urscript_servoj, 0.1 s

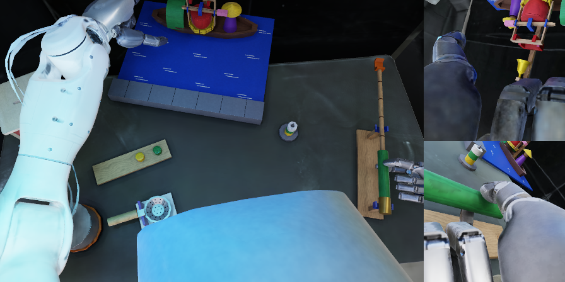R joints 99 -78 -61 77 32 36 -15, 338 -403 77, 44 90 1, 5 -4 100, 19, tips -40 -83 196, -38 -109 196, -20 -77 98, -1 -80 91, 17 -86 81. L joints 66 -26 49 58 -120 19 4, 685 125 252, 31 -56 -77, 95 14 28, 94, tips -62 47 198, -64 157 196, -20 75 101, 1 78 94, 18 84 83. Camera 173 44 791, 36 -4 -93, -11 -99 0
servoj([1.7316, -1.3701, -1.0713, 1.3401, 0.5504, 0.6359, -0.2569]) # right
rq_move(204) # right
set_thumb([-0.040, -0.083, 0.196]) # right
set_index([-0.038, -0.109, 0.196]) # right
set_middle([-0.020, -0.077, 0.098]) # right
set_ring([-0.001, -0.080, 0.091]) # right
set_little([0.017, -0.086, 0.081]) # right
servoj([1.1479, -0.4469, 0.8604, 1.0061, -2.0967, 0.3290, 0.0682]) # left
rq_move(4) # left
set_thumb([-0.062, 0.047, 0.198]) # left
set_index([-0.064, 0.157, 0.196]) # left
set_middle([-0.020, 0.075, 0.101]) # left
set_ring([0.001, 0.078, 0.094]) # left
set_little([0.018, 0.084, 0.083]) # left

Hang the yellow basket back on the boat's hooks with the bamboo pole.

servoj([1.7113, -1.3522, -1.0732, 1.3270, 0.5602, 0.6448, -0.2408]) # right
rq_move(255) # right
set_thumb([-0.040, -0.082, 0.196]) # right
rq_move(1) # left
set_thumb([-0.062, 0.048, 0.198]) # left
set_index([-0.064, 0.156, 0.196]) # left
